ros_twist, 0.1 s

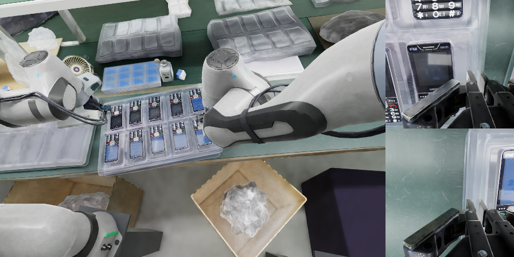R 421 48 72, 6 5 -100, -33 94 2, 10. L 393 495 62, 6 1 -100, -31 95 -1, 10. Camera 74 13 705, 45 16 -88, 17 -98 -9

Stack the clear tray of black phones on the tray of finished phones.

right_twist: {linear: {x: -0.002, y: 0.006, z: -0.020}, angular: {x: 0.05, y: -0.01, z: 0.00}}
right_gripper: {position: 0.000}
left_twist: {linear: {x: -0.003, y: 0.007, z: -0.020}, angular: {x: 0.00, y: 0.00, z: 0.00}}
left_gripper: {position: 0.000}
